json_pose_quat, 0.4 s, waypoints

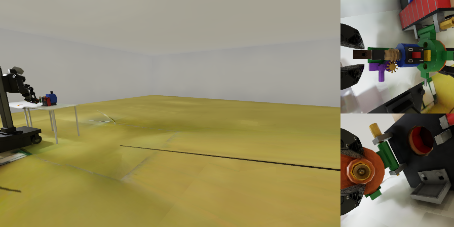R 310 -13 121, 69 68 -26, -47 13 -88, 50. L 381 200 138, -17 -48 -86, -94 34 0, 29. Camera -1644 -3842 562, 90 38 -21, 39 -92 0
{"right": {"position": [0.310, -0.013, 0.121], "rotation": [0.597, -0.650, 0.458, -0.109], "gripper": 0.050}, "left": {"position": [0.381, 0.200, 0.138], "rotation": [0.216, 0.555, -0.788, 0.154], "gripper": 0.029}}

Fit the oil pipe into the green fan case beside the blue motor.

{"right": {"position": [0.310, -0.011, 0.124], "rotation": [0.601, -0.647, 0.456, -0.109], "gripper": 0.009}, "left": {"position": [0.389, 0.237, 0.179], "rotation": [0.200, 0.625, -0.737, 0.163], "gripper": 0.030}}
